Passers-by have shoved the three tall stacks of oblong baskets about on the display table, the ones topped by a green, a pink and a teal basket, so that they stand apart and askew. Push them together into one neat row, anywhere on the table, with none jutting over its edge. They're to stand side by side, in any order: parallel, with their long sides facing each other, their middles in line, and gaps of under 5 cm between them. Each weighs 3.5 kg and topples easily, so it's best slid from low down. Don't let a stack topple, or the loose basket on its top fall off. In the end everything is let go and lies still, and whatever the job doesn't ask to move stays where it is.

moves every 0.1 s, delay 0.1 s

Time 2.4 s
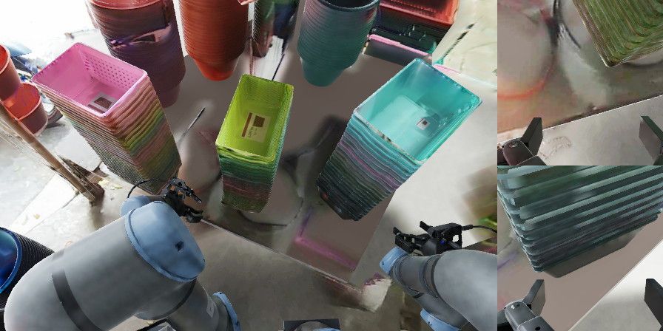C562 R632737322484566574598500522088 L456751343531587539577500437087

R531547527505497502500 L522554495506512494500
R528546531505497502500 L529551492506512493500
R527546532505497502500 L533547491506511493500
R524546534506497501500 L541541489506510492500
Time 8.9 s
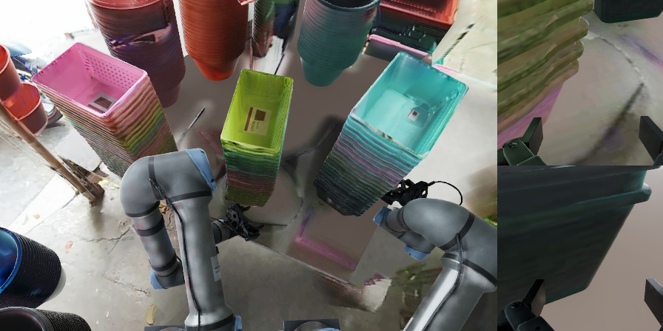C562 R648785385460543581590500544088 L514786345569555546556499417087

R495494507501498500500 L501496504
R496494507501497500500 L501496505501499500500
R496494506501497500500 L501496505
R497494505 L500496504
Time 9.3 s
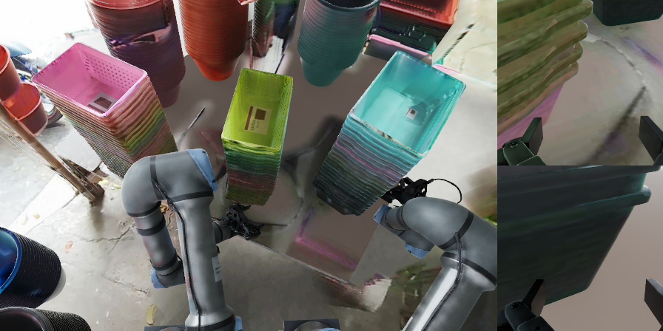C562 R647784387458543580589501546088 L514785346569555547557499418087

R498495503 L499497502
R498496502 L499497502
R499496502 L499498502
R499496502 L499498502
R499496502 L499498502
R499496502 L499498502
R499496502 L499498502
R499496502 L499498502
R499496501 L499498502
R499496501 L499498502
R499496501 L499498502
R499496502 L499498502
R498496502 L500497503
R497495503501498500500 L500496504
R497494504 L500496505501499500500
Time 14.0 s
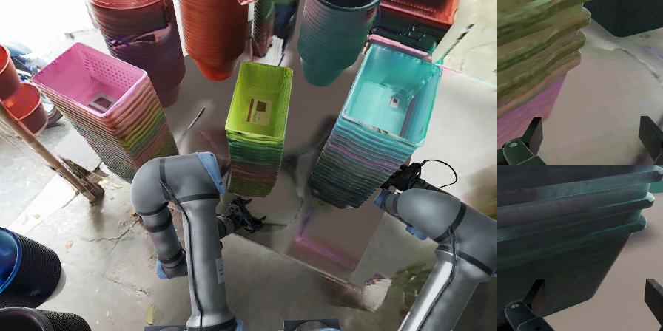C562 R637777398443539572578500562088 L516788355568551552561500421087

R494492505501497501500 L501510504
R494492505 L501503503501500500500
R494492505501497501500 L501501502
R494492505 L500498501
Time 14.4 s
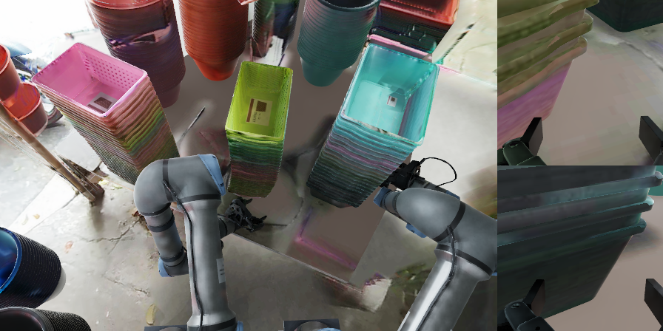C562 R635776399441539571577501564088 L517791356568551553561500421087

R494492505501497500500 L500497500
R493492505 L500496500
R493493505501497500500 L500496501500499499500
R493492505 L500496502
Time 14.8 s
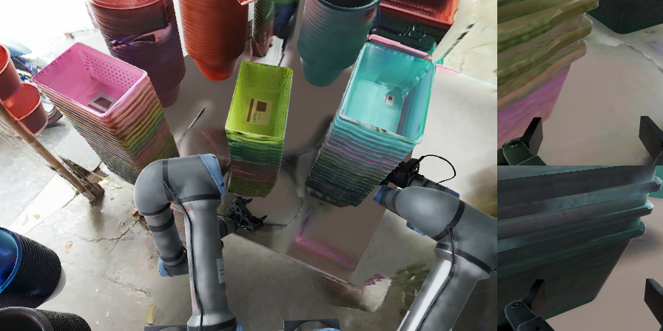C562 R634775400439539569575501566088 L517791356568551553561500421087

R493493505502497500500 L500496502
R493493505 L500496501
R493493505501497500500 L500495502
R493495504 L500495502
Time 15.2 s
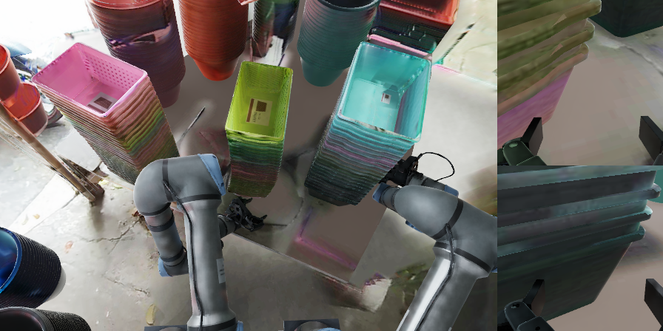C562 R632773402437538568574500568088 L517790356568550553562499421087

R492494504501497501500 L500494503502500500500
R494495504 L500495503
R496495502 L500496503
R498498501 L500497502
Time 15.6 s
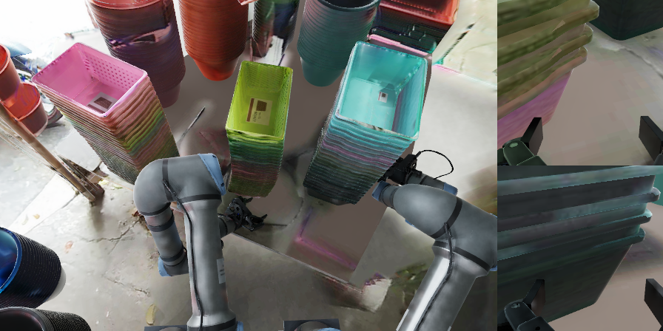C562 R630772403435537567572500569088 L517789357568550553562499422087

R498498500 L500498502
R499498501 L499498502
R499498501 L499498502
R499498501 L499498501
R498498500 L499498502
R498498500 L499498502
R499498500 L500498502
R499498501 L500498501
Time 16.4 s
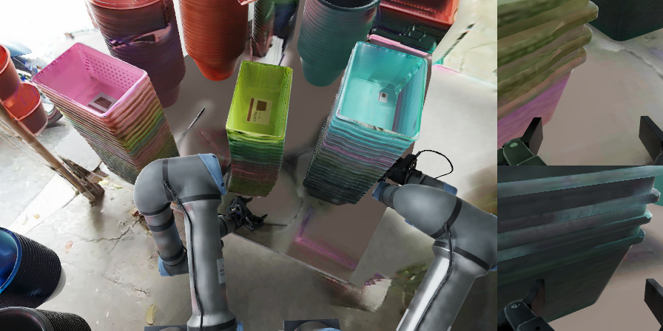C562 R630772403435537567572500570088 L517789357568550553562500421087

R499498501 L499498502
R499498501 L499498501
R498498501 L500498502
R497498502 L500497503
R499502501 L500496504
R501506500 L500496505
R500516500 L499496505
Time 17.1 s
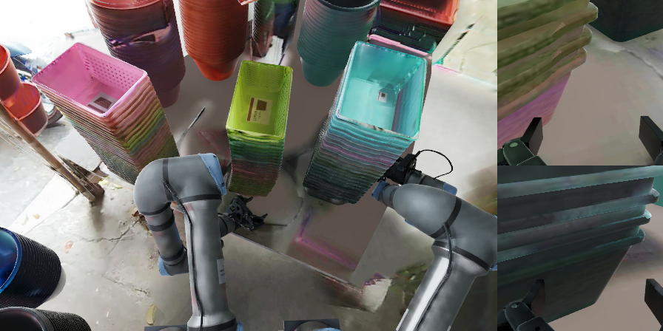C562 R630772403435537567572500570088 L517788357568550553562499421087

R498523500 L499496505501499500500
R496528501 L499496504
R495529502 L500496505
R495528502 L500496505
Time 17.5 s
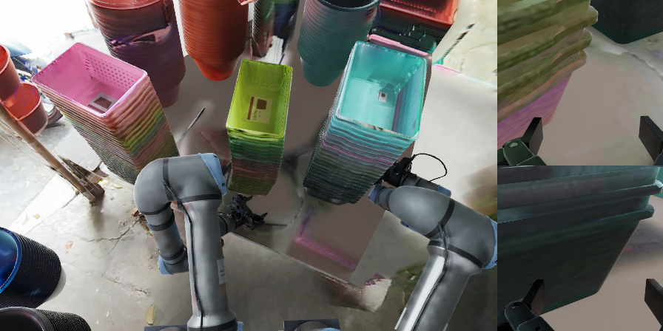C562 R629781403435537567572500570088 L517788358568550554563499422087

R495526502 L500495505
R495521501 L499496504
R496517501500501500500 L500496505
R497510501 L500496505
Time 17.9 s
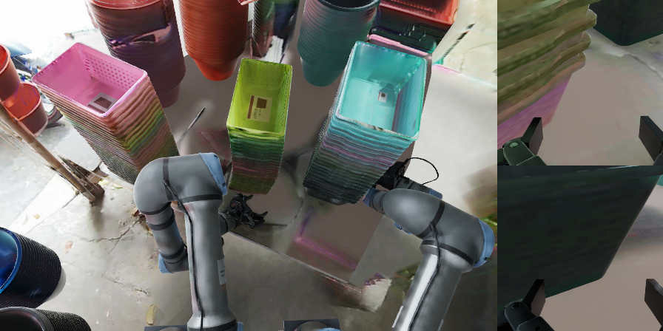C562 R627789404435537567572500570088 L517787359568550554563499422087

R498506501 L500495505501499499500
R499501500 L499496504
R500500500 L499496504
R500498500 L499497504
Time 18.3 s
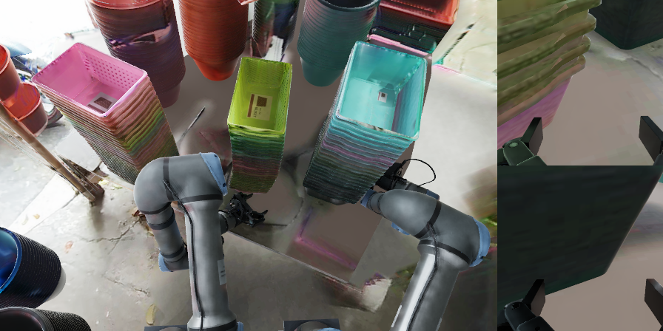C562 R626791404435536567572500569088 L517786360568549555563499422087

R500496501501501500500 L500497504
R500495501 L500496505
R500496501 L500496504
R499496500 L499496505
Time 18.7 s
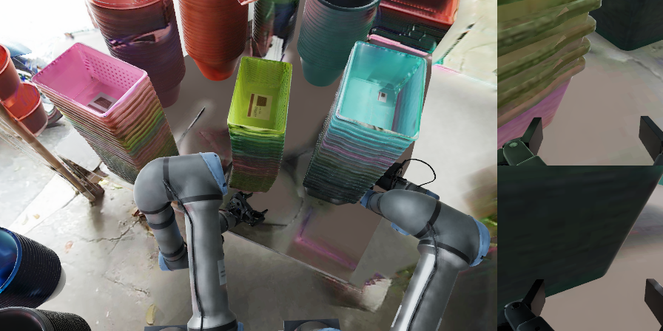C562 R626791405436536568573500569088 L517786361568549555563499422087

R498495500 L499496505
R498494501 L499496505
R498494502 L499495504
R498494502 L499495505
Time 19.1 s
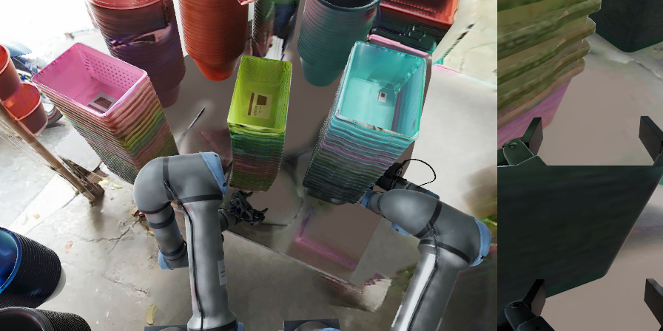C562 R626790404436536568573500568088 L517785362568549555563499422087

R498493502 L499495505
R497493502 L500496505
R496494503 L500496504
R495494503501499501500 L499496505
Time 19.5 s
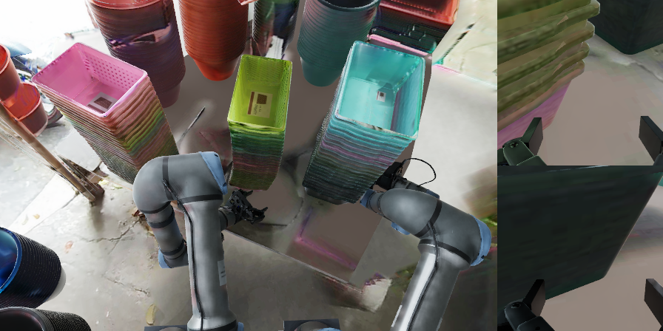C562 R625789405436536568573500568088 L517784363568549555563499422087

R495494503 L499496505502500500500
R495494503501498501500 L499495505
R495495502 L499495505
R494495502 L499497503
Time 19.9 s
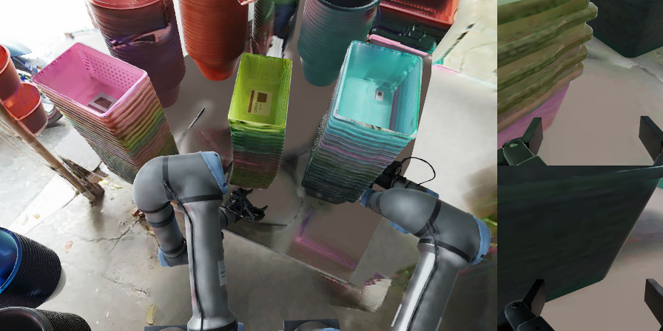C562 R624788405435535567572500569088 L517784364568548555563500422087

R494494502 L499496504
R495494503501498500500 L499496505
R495494503 L499495505
R495494503 L499495505
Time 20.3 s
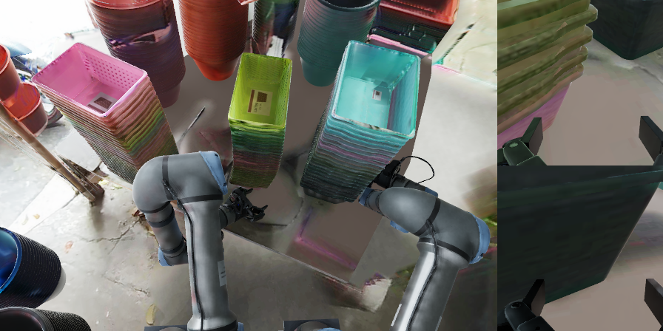C562 R623787406434535567571500570088 L517783365568548555563499422087

R495494503 L499495505
R495494503 L499495505
R495494503 L499495505
R495494502500498500500 L499496504
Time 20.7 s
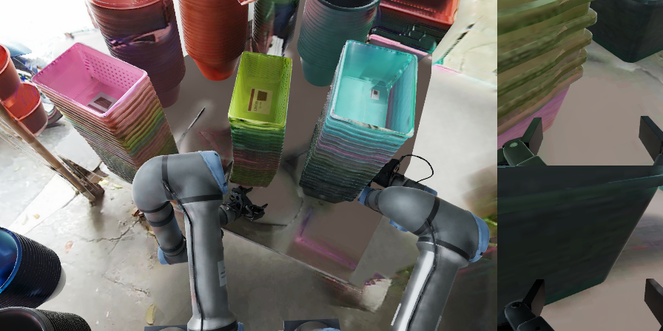C562 R621786406434535566571500571088 L517782366568548555563499422087

R495494502 L499496504501499499500
R495493502 L499496505
R494493502 L499495505
R495493502 L500497504
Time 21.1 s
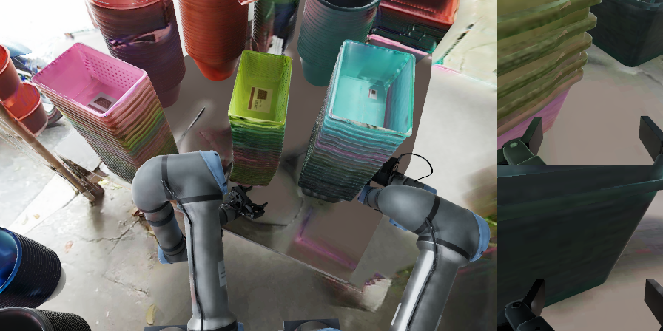C562 R620785407433535565570501572088 L517782367568548556564499423087

R495494502501499500500 L499496504
R495494503 L499496505
R495494503 L499495505
R496495502 L499496504
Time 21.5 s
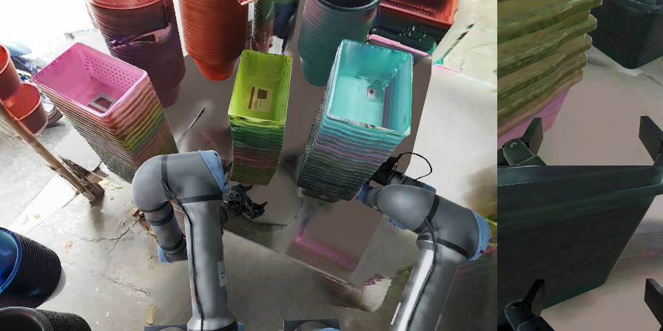C562 R618784407433535565570500572088 L517781367568548556564499423087

R498496501 L499497503
R499496501 L500498502
R499496501 L500498502
R499496501 L500498501
R499497501 L499498501
R499497501 L499498501
R499497501 L499498501
R499497501 L500498501
R499497501 L500498502
R499497501 L500498502
R499497501 L499498501
R499497501 L499498501
R499497501 L500498501
R499497501
R499497501
R499497501 L499500497
R499497501 L499502493
R499497501 L493502490
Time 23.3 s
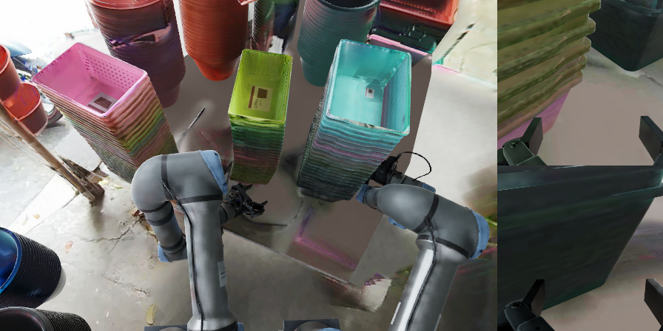C562 R618784407433535565569500572088 L517780367568547556564500423087

R499497501 L489503490499500501500
R499497501 L473501484498498503500
R499497501 L463501478496497504500
R499497501 L449500473495496505500
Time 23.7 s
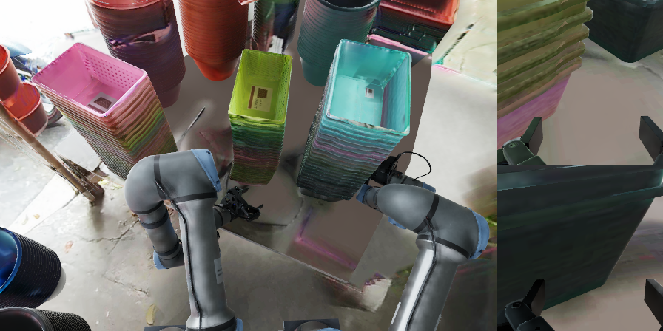C562 R618784407433535565569500572088 L510781363566549556565500424087

R499497501 L445500472495496505500
R499497501 L440500472496495505500
R499497501 L440501472496495504500
R499497501 L439502475496494503500
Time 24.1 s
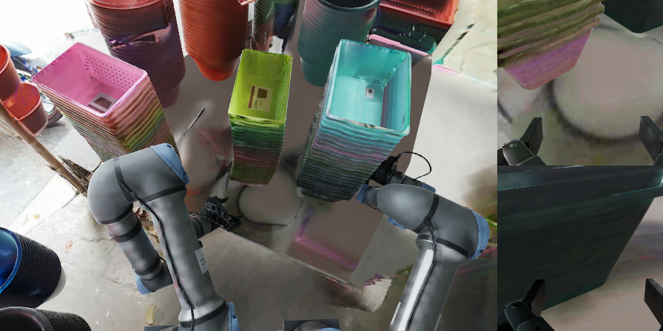C562 R618784407433535565569500572088 L487781352559557557570500428087

R499497501 L439502476496494503500
R499497501 L438503479497493503500
R499497501 L438503480497492503500
R499497501 L437505482498491502500
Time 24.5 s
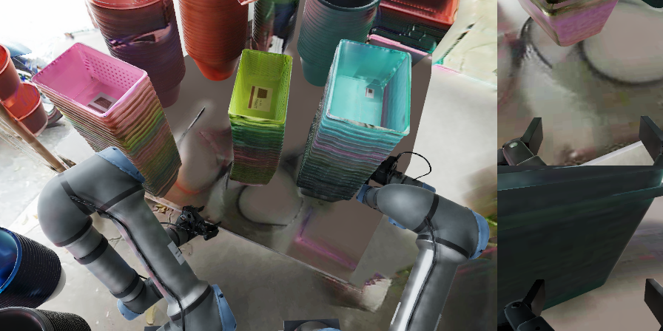C562 R618784407433535565569500572088 L464782344551562560576500435087

R499497501 L437506484498490501500
R499497501 L436507488499490501500
R499497501 L436507491499489500500
R499497501 L435508495500487500500
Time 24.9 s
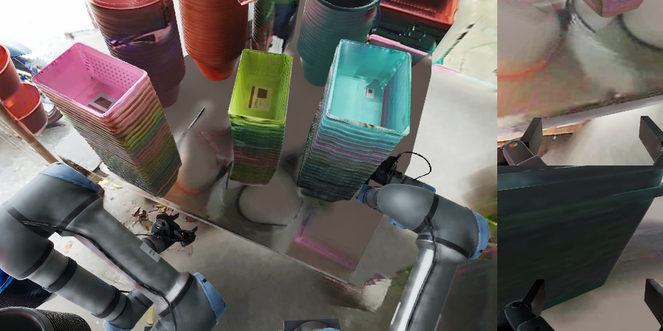C562 R618784407433535565569500572088 L443784340544563564583500443087

R499497501 L434509498500486499500
R499497501 L435509503501485499500
R499497501 L436509506501485498500
R499497501 L437508511503484499500
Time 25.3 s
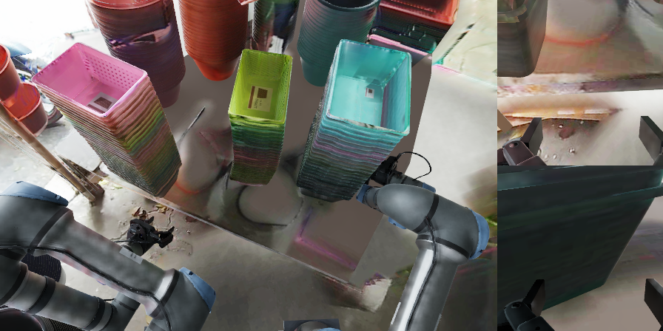C562 R618784407433535565569500572088 L419787340532563571591500459087

R499497501 L438508515503483499500
R499497501 L439507521503483499500
R499497501 L440506524503482498500
R499497501 L442505528503482498500
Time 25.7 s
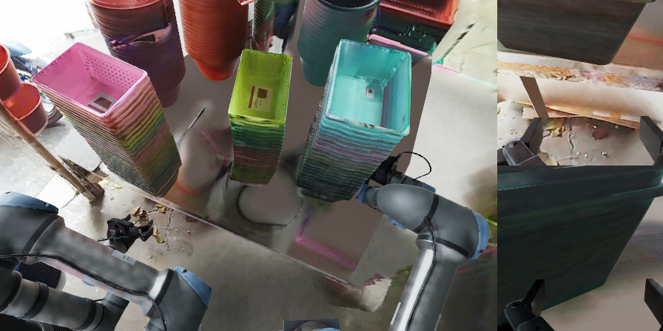C562 R618784407433535565569500572088 L395789347516559579598501480087

R499497501 L445504531503482499500
R499497501 L447502536503483499500
R499497501 L448502538503483499500
R499497501 L454501538503484499500
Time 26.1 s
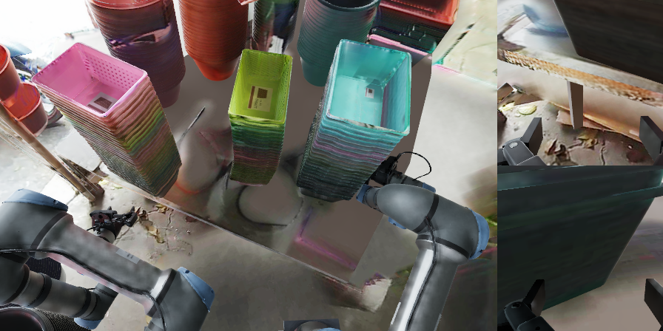C562 R618784407433535565569500572088 L374790359498556583600500502087

R499497501 L460501535502485500500
R499497501 L473501525502490500500
R499497501 L483502517501493500500
R499497501 L494503507
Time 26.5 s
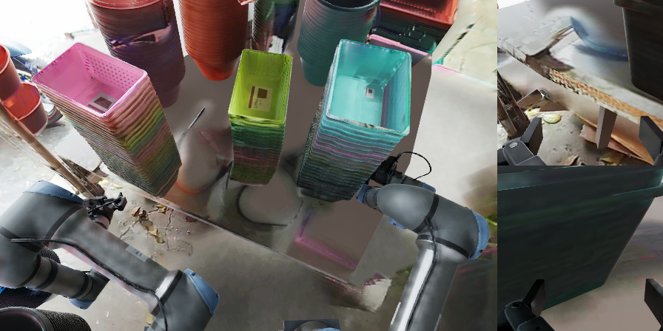C562 R618784407433535565569500572088 L360789371484553583598500519087

R499497501 L499502503
R499497501 L501502499
R499497501 L501502499
R499497501 L501502499
R499497501 L501502500
R499497501 L501502500
R499497501
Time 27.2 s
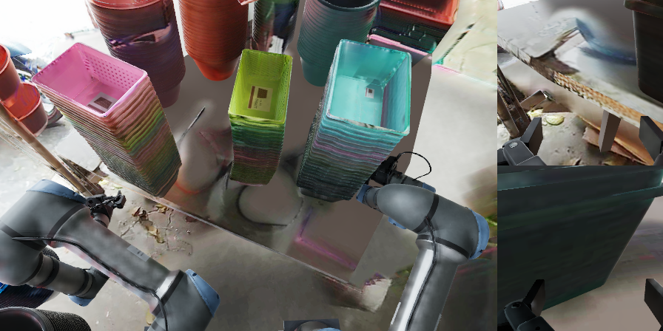C562 R618784407433535565569500572088 L359790372482553583598500521087

R499497501
R499497501
R499497501
R499497501
R499497501
R498496501 L502500503
R497495502 L503501506
R496495502501499501500 L505502512
R496494503 L505502516
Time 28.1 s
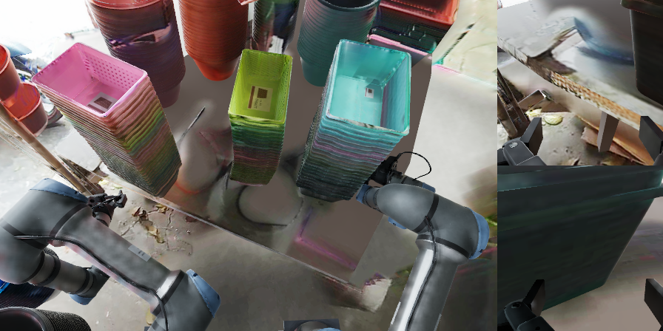C562 R618784407432535565569500572088 L360790373482553583598500521087

R496494503 L507502518
R495495502 L507503518501500500500
R494495503 L506503515
R495495502 L504502513
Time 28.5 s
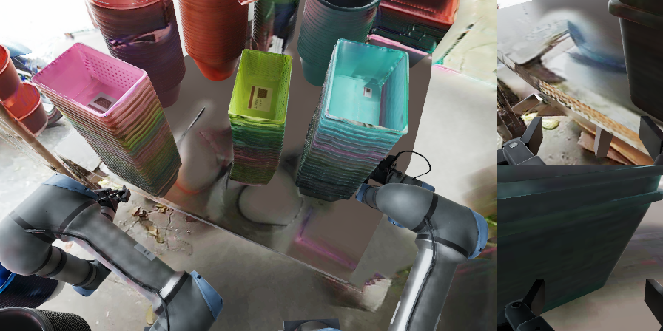C562 R616783408432534565569501572088 L363791380482552583598500521087

R495495503 L503500508
R496494502501499500500 L502500505
R495494503 L501499502
R495494502 L500498502
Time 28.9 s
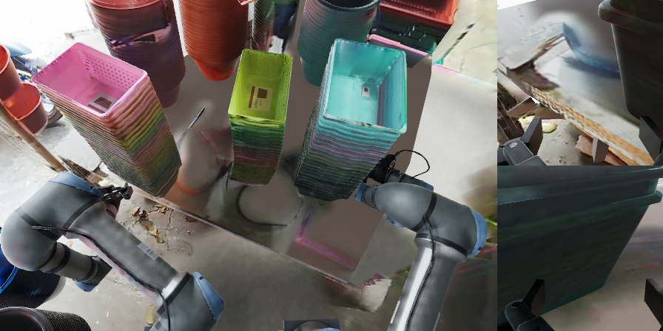C562 R615782408432534565569500573088 L364792383482552583598500521087

R494493503 L500498502501500500500
R495493502 L500496502
R496494502 L500495502
R496494502501499501500 L501496501
